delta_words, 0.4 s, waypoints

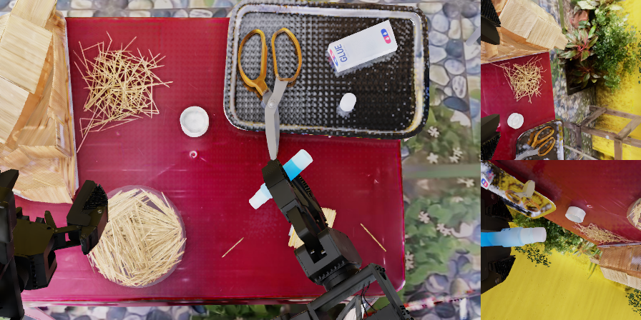R 53 974 213, -44 24 86, -46 -89 2, 15. L -224 873 190, 12 61 78, 99 -1 -15, 82. Camera 1108, 0 97 23, 100 0 0

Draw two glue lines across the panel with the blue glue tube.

R left 66 up 8 away 59 tipnear 24 cw 10 tipleft 52 close 15
